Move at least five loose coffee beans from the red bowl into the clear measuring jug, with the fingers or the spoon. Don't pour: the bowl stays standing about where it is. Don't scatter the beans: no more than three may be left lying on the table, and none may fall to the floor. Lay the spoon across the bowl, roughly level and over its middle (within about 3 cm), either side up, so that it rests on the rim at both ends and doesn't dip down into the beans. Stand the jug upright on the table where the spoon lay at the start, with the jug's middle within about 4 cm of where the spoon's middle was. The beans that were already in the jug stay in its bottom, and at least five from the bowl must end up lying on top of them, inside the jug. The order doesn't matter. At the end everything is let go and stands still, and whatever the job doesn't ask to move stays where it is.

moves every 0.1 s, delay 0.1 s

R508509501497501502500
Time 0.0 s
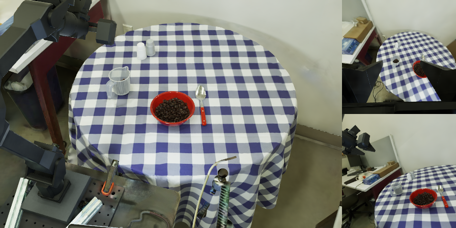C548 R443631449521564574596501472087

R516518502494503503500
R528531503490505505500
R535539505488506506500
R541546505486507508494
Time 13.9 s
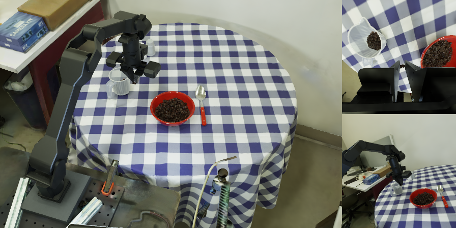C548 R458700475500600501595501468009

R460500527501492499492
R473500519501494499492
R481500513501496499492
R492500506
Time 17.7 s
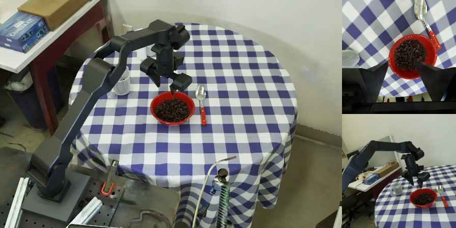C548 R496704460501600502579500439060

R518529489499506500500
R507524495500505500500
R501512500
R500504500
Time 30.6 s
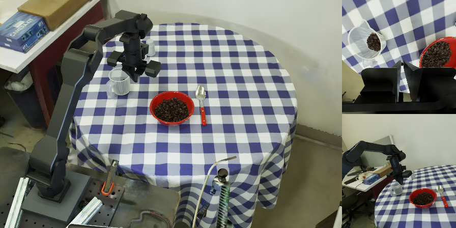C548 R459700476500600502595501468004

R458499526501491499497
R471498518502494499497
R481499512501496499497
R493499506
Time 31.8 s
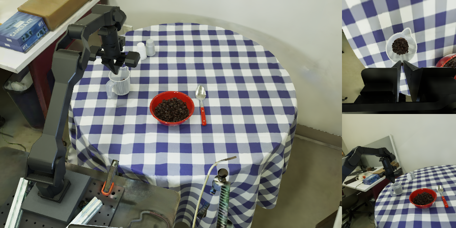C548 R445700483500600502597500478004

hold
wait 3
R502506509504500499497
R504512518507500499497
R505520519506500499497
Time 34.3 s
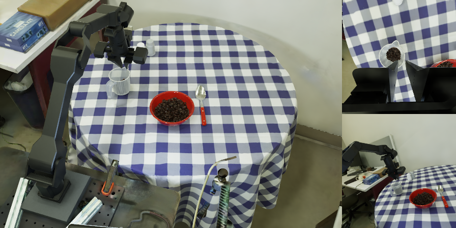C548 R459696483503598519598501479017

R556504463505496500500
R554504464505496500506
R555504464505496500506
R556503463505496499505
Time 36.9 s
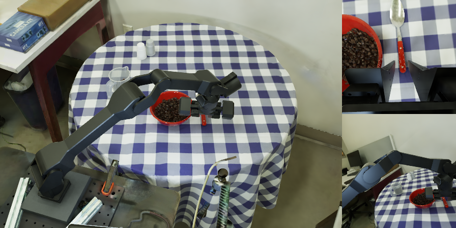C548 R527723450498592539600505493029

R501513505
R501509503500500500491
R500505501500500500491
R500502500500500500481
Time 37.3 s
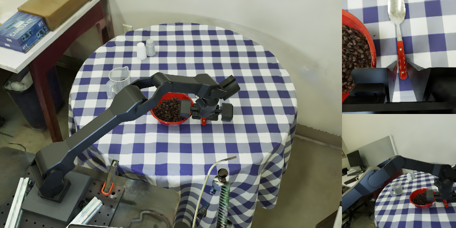C548 R527727452498592539600505493019

R500502500500500500481
R500501500500500500487
R499501499500500500488
R499501500500500500488
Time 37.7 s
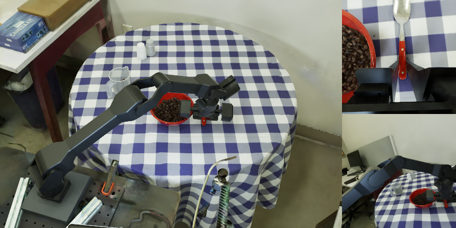C548 R527726452499592540600504493013

hold
hold
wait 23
R500488500
R500475500
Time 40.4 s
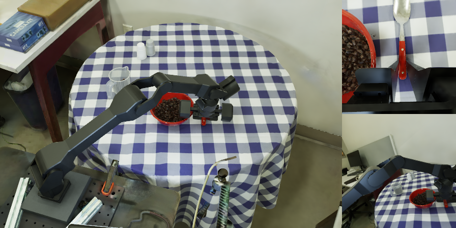C548 R527726451499592539600504493013

R499459500
R499448501501500498490
R482456495500500499490
R467468489498500501490
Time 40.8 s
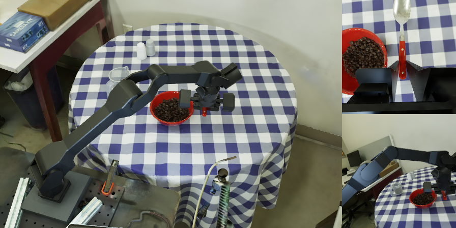C548 R525708451500592540600503493013

R455485485497500501490
R452494483497500500490
R452500484497500500490
R454504485497500500490
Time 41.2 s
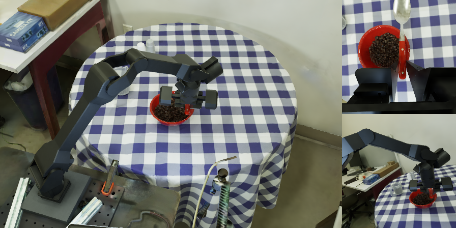C548 R506705444498594535600505493013

R469508490
R482512494499500500490
R494507498
hold
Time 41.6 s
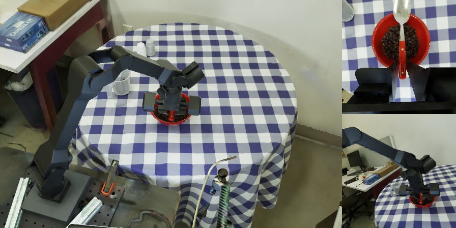C548 R497709440498595533600504493013

R501498501
R501498501
R501498501
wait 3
R500504498
R499509497
R499512497
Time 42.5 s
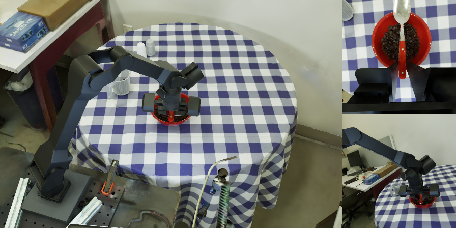C548 R497710440499594533600504493013

R498512497
R499507498500500500514
R499504499
R500501501500500500513
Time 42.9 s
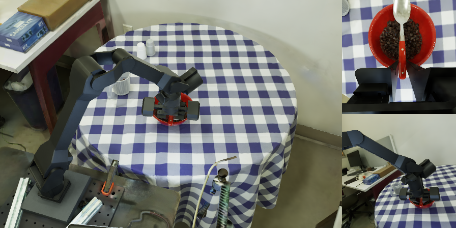C548 R497713439499594533600504493030

hold
hold
hold
hold
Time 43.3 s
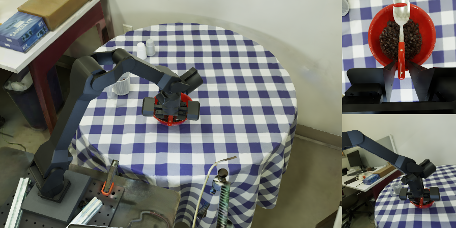C548 R497713439499594533600504493026

hold
R500488500
R500475500
R495458503
R489449506
R469462518501505499506
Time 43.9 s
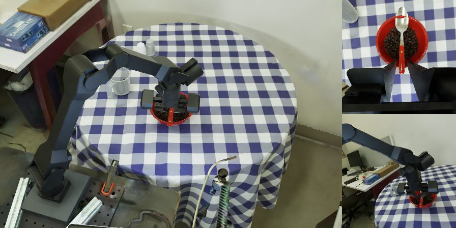C548 R495699441499594533600504493026

R451481527502511499506
R440496531502514499508
R441498531502515499500
R442499531502514498508
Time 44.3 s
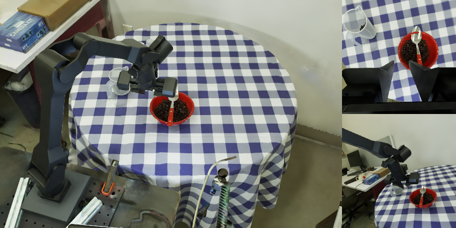C548 R474694452507594535597502476037

R442499531502514498505
R442499532503514498508
R442499532503514499505
R448502530502513499507
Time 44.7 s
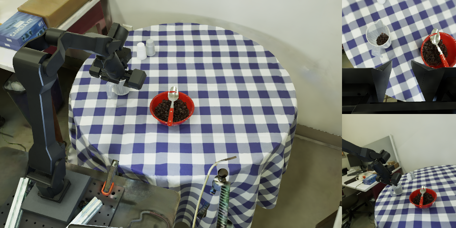C548 R450693464516592535591500458047

R454505528501511499500
R472510520501506499500
R486513514
R499509506
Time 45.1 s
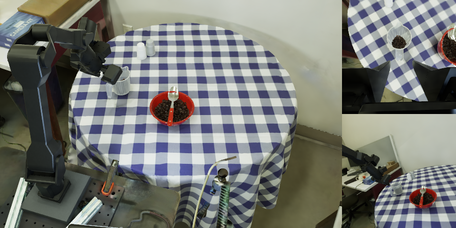C548 R437697472520592534586500450051

R500502503
hold
hold
hold
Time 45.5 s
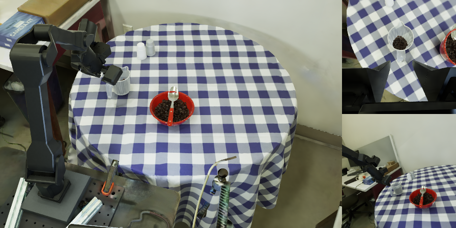C548 R437698473521592534587499450051

hold
R501511502
R502521504
R504527505
R504526506
R504520506
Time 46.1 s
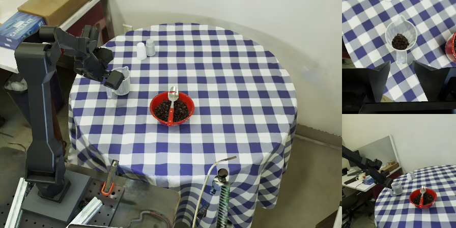C548 R438707475521592534586499449051

R504516506
R502509504500500500460
R501503502500500500460
R500500500500500500465
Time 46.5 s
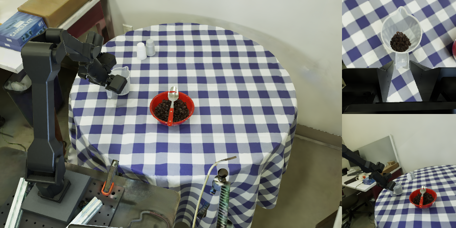C548 R439711476521592534586499449020

R500499500500500500482
R500500500500500500482
R500499501500500500482
hold
hold
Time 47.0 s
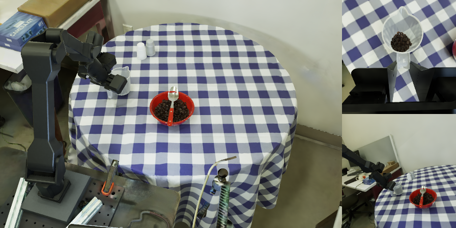C548 R439711477521592534586499449019

hold
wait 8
R500488500500499500490
R500477500500498500490
R502460500500496500490
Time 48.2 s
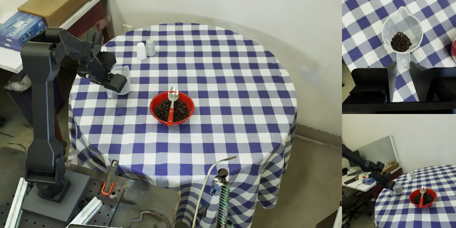C548 R439707476520592534587499450019

R504450499500495500490
R518450495501495500490
R530456492501495500490
R544471488500495500490
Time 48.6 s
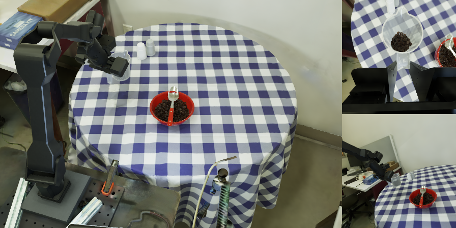C548 R446688475518592536590500456019

R550483485500495500490
R555494484500495500490
R555497485500495500490
R555499485500495500490
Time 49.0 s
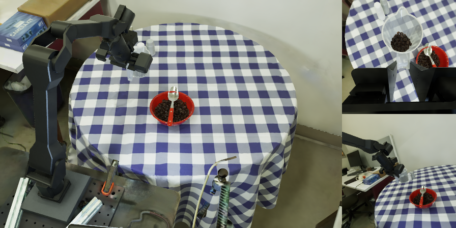C548 R467684470515592537593500462019

R555499484500495500490
R554500484500495500490
R555499484500495500490
R555499484500495500490
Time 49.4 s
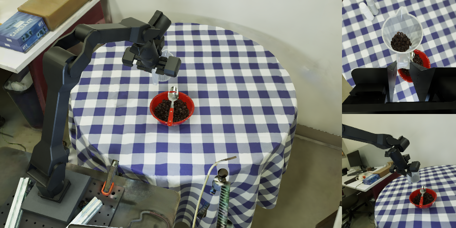C548 R489684464512592538595501469019

R555499485500495500490
R555500484500495500490
R555499485500494500490
R551505486501495499490
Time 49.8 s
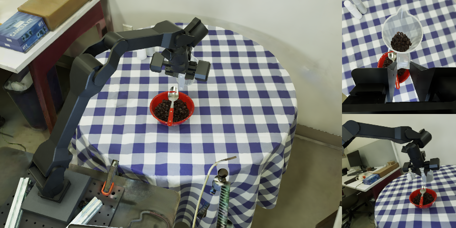C548 R512684458509592539597501475019

R548511487502495498490
R531525491501497500490
R515535495499499502490
R503539499
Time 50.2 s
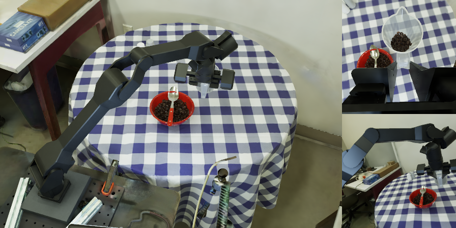C548 R525693454508591540598501479019

R500538500
R500530500
R500523500
R500511500
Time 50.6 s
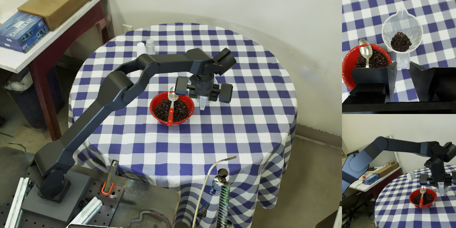C548 R525705454507591540598502480019

R500504500
hold
hold
R500505500
R500509500
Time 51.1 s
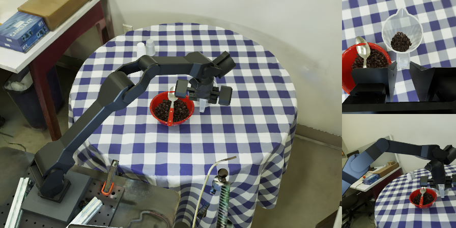C548 R525707454507591540598502480019

R500512500
R499512500
R499507500
R499503500
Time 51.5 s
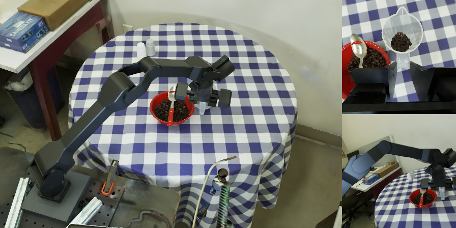C548 R525711454507591540598502479019

hold
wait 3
R500500499500500500514
R500501500500500500512
R500500500500500500526
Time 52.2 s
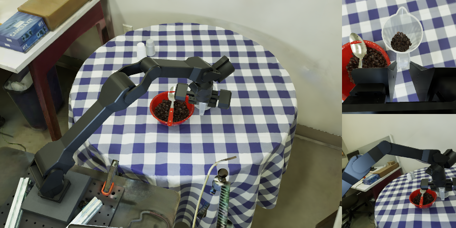C548 R525711454507591540598502479034

R500499500500500500511
R499489496500500500507
R498477491
R497465486
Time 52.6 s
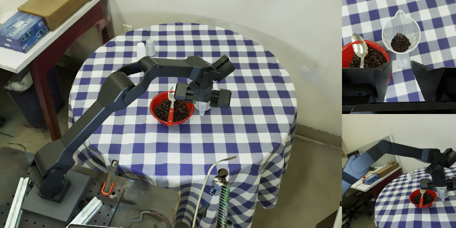C548 R525706453507591540598502479044

R497459483
R497466486
R498476490
R499489495
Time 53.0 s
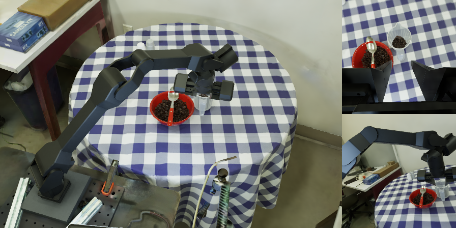C548 R524693448507591540598502479044

R500496499
hold
hold
hold
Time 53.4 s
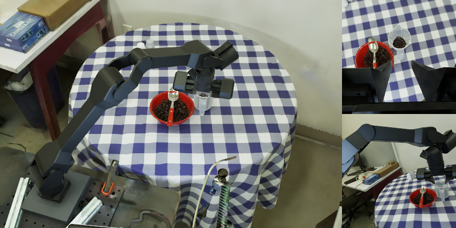C548 R524692448507591540598501479044

hold
hold
hold
hold
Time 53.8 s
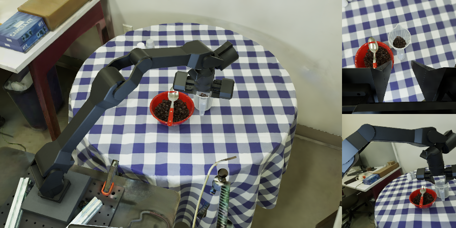C548 R524692448507591540598502479044

hold
hold
hold
hold
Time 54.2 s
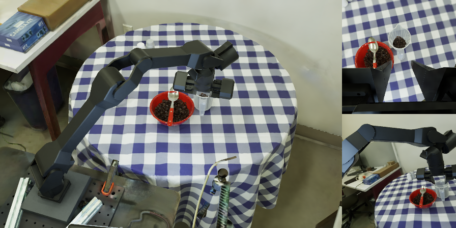C548 R524692448507591540598502479044

hold
hold
hold
hold
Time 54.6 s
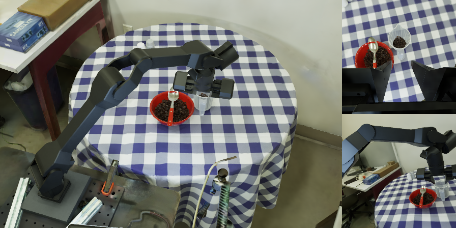C548 R524692448507591540598502479044

done
